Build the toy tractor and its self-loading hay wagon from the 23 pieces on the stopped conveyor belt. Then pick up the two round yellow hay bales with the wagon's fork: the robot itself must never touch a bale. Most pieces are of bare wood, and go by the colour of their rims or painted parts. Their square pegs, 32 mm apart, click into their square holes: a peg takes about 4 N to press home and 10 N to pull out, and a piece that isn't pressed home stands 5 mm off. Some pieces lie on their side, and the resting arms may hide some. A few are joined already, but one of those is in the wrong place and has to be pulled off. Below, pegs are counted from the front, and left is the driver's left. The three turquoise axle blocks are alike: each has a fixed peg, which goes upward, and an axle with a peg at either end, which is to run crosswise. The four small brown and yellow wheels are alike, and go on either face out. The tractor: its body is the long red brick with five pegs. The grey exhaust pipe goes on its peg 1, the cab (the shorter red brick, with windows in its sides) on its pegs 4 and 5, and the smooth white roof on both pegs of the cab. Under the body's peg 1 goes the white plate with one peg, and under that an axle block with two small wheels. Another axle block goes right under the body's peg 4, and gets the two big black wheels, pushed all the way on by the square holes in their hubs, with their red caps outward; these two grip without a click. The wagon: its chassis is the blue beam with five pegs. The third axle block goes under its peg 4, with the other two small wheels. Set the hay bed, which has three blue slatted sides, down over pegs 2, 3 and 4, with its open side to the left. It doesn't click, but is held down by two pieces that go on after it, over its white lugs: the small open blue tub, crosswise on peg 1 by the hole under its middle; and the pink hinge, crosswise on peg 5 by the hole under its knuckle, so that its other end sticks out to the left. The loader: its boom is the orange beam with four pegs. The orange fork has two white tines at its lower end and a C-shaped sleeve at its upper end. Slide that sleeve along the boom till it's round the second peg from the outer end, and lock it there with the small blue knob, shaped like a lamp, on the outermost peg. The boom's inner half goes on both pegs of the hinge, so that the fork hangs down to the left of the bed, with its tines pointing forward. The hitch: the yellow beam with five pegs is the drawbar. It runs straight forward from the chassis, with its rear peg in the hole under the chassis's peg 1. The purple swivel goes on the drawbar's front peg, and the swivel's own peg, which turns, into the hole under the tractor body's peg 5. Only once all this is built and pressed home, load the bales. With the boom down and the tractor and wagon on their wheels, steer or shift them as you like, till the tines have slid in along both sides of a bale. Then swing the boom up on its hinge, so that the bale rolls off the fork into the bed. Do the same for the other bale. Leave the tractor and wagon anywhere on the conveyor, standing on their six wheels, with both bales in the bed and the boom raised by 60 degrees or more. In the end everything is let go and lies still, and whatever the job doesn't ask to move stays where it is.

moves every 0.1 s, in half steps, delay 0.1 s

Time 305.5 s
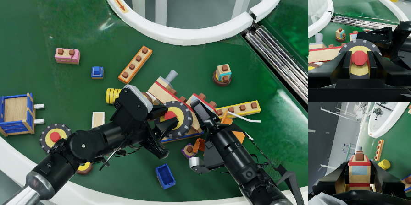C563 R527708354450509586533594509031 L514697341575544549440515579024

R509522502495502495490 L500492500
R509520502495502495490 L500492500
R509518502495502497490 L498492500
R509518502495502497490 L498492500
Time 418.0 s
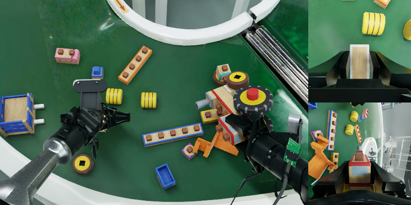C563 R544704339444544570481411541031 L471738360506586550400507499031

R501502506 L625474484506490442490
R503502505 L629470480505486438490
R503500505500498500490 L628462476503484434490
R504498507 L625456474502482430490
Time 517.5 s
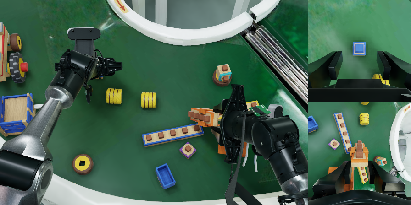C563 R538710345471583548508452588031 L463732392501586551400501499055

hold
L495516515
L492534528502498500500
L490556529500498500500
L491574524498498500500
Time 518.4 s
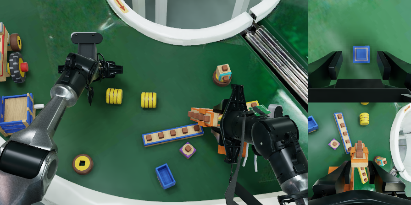C563 R538710345471583548508452588031 L462743396500586550400500500055

L506518507
L505512505
L503506505502500498460
L503504505504500497460
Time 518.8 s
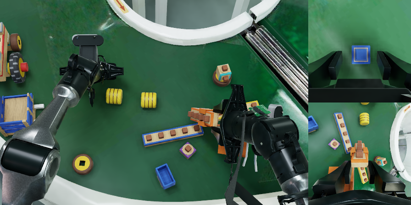C563 R538710345471583548508452588031 L463746396499587550400500499048

L503504505504500497460
L503506504502500498471
L500506502500500498471
L500508498500500498471
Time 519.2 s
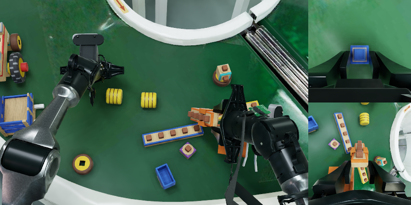C563 R538710345471583548508452588031 L463745397500586551400500499030

L496484501500498498490
L491460504
L490450502
L492444500
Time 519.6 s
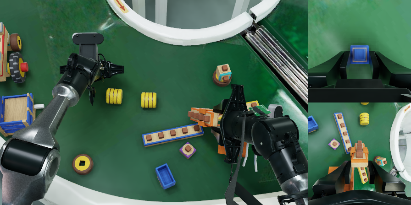C563 R538710345471583548508452588031 L463744397500586551400501499030

L499458494
L505472493
L505482493
L505484495
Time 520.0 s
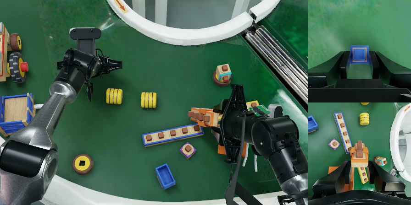C563 R538710345471583548508452588031 L462740397500586551400501499030

L503484495
L503484495
L503484495
L503484495
L504486497
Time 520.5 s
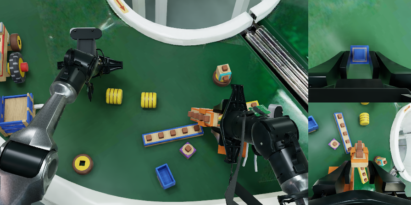C563 R538710345471583548508452588031 L463739397500586551400501499030

L502492500
L502496500
hold
hold
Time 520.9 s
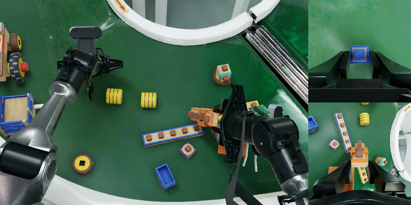C563 R538710345471583548508452588031 L463738397500586551400501498030

R498498498 L521490492500494490490
R497496496 L541480481498486480490
R499496496500500502490 L567468468497478468490
R499494494 L579462459496472460490
R499492494 L590456449493468455490
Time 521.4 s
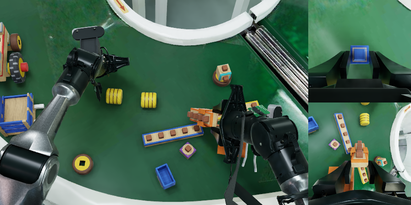C563 R538710344471583548508452588031 L470733394506586551401513490030

R499490494503500504490 L594460440488466451490
R498490492 L594462432483466448490
R498488490 L595462427481466449490
R498486492 L594462421477466448490
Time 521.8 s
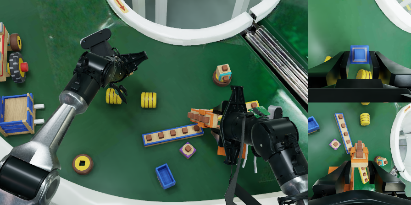C563 R538710344471583548508452588031 L486724385519584550412538471030

R496486493501500504490 L593460417473466448490
R496488491 L590462414469466449490
R496488491501500506490 L588462410467468450490
R496488489 L585464407463468450490
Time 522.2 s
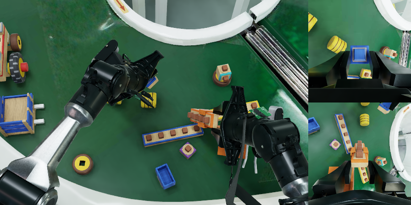C563 R538709343470582548508452587031 L502714371534582546434556450030

R496488491 L582466403461470451490
R496488493 L576468405460472455490
R496488493501502504490 L570470406459474458490
R496490491 L562474414460478463490
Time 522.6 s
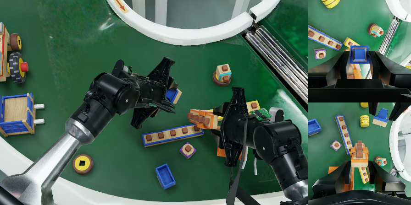C563 R537708342469582548509452587031 L515704356548578539460560431030

R496490491 L555480419461480467490
R496490491501500504490 L545490431464484475490
R496490491 L537496443467488478490
R496492493 L526508466475492487490
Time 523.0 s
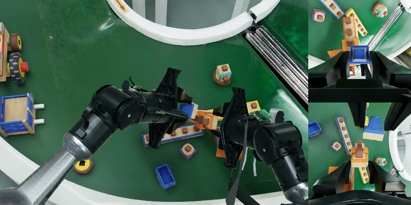C563 R537708342469582549510452587031 L522696343558575533478553418030

R497494495 L517516484484496493490
R497496495 L513522493489498496490
R497496495 L512524498489500498490
R497496495 L512524500491500498490
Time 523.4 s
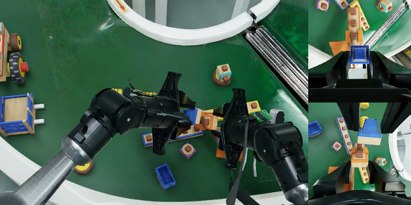C563 R537707341469581549510452587031 L524695340560574530482550415030

R497494496 L512524500491500498490
R498496498 L509522502492500500490
L507518505
L503510505
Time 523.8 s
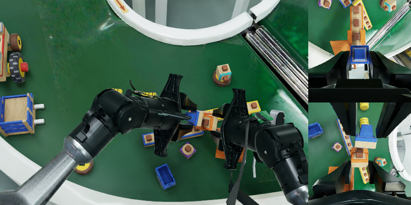C563 R537707341468581549510452587031 L525697339560575528482547413030

L501502504
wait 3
L509500502
L519504502500498502490
L521504504
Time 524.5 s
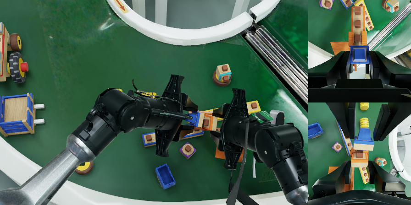C563 R537707341468581549510452587031 L526699340560575527482545413030

R498498500 L521502502
L512504500
R496496501500500502490 L506504499
R496492501503500504490 L503514495
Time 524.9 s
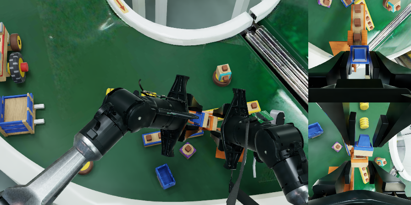C563 R537707341468581549510452587031 L528700340559576526482545412030

R495490503 L500522492500500502490
R492488500 L494526499
R487486499 L489522508501500504490
R490482500505498503490 L494520501
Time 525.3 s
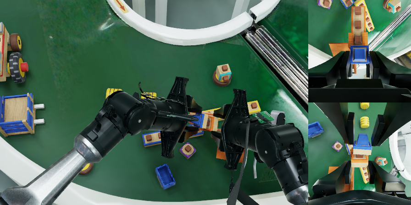C563 R537707341468581548511452587031 L528701340560575527482546413030

R493480506507500505490 L498522492497500505490
R493480507507500505490 L505518476495504503490
R494480511507502505490 L511512465495506503490
R489478508507500505490 L510514471495504503490
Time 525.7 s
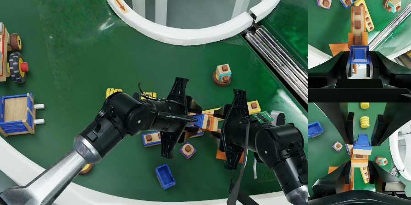C563 R537708341468582548511452587031 L528702340560575527482546413030

R487476507507500505490 L508516478496502501490
R480478502505498505490 L507516486498500492490
R479480498505496505490 L505512495501498485490
R464480493504494507490 L518508488503500483490
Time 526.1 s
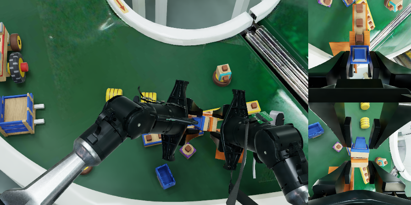C563 R537707340468581548510452587031 L528702339562573528484546413030

R448478486504490509490 L531504481505502483490
R439474484504490511490 L532506479503504485490
R435472483505488513490 L534508475506506489490
R438470484505490513490 L532506475497506495490
